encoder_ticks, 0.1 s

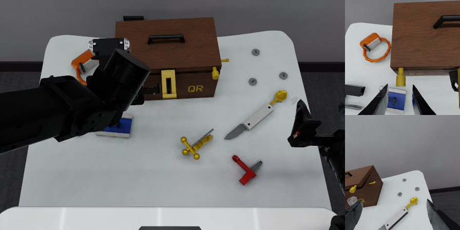R joints 4 2 0 -7 0 14, 242 -290 197, 98 5 -18, 1 -97 -23, 88. L joints -42 92 52 -13 -30 -34, 338 98 147, 69 1 -73, 1 -100 -1, 33. Camera 5 2 691, 43 -2 -90, -5 -100 0
2095,2068,2045,1972,2052,2204,88,1570,3098,2642,1898,1702,1659,33

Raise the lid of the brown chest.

2095,2068,2045,1972,2052,2204,88,1598,3143,2658,1946,1726,1687,32
